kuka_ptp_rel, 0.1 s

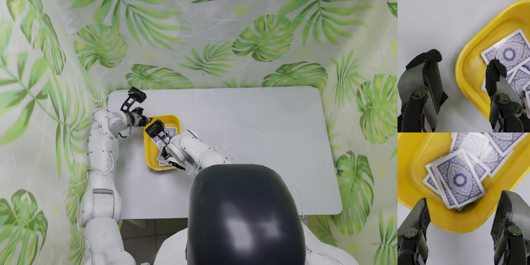R joints -37 -103 36 -60 -64 11 73, 469 159 118, 32 30 -90, 68 -73 -1, 67. L joints 39 -70 -75 -46 58 -39 -52, 616 269 101, 46 -42 -78, -56 -82 11, 42. Camera 55 43 1251, 39 0 -92, -2 -100 -1

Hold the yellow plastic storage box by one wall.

R: PTP_REL {A1 -0.07, A2 0.12, A3 0.09, A4 -0.14, A5 0.04, A6 0.10, A7 0.05}
R: GRIP(66.5)
L: PTP_REL {A1 -0.05, A2 -0.01, A3 -0.10, A4 0.08, A5 0.13, A6 -0.09, A7 0.01}
L: GRIP(40.9)
